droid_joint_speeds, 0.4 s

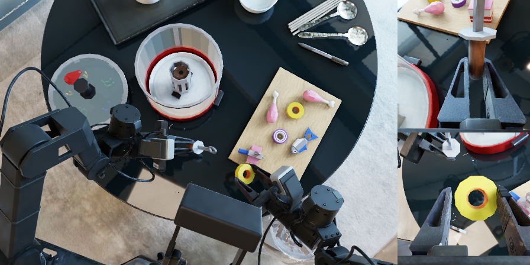R joints 35 89 -28 -50 21 -11, 309 -68 167, 38 82 -43, 78 -53 -32, 44. L joints -24 107 -28 -68 -36 48, 333 76 103, 35 -85 -39, -93 -28 -22, 15. Camera 239 19 960, 15 6 -99, 34 -94 0

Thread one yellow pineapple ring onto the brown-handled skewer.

[0.21, 0.03, 0.07, -0.26, -0.17, 0.18, 0.61, 0.00, 0.00, 0.00, 0.00, 0.00, 0.00, 1.00]
